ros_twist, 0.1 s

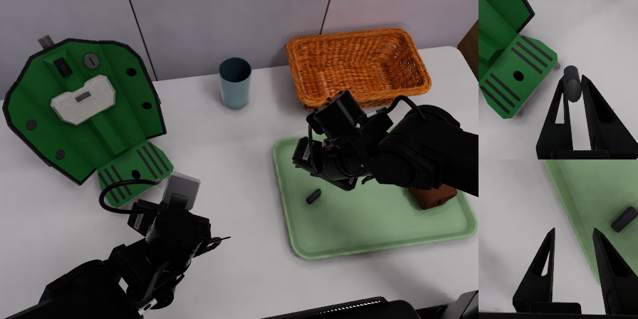R 301 -116 102, 33 24 -91, -44 -81 -38, 31. L 278 122 133, 85 -13 -51, -33 -89 -33, 13. Camera 69 47 674, 43 -7 -90, -16 -99 0

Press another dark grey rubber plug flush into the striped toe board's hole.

right_twist: {linear: {x: -0.029, y: -0.111, z: -0.064}, angular: {x: -0.41, y: -0.19, z: 0.27}}
right_gripper: {position: 0.031}
left_twist: {linear: {x: 0.039, y: 0.077, z: -0.053}, angular: {x: 0.16, y: 0.13, z: 0.66}}
left_gripper: {position: 0.000}
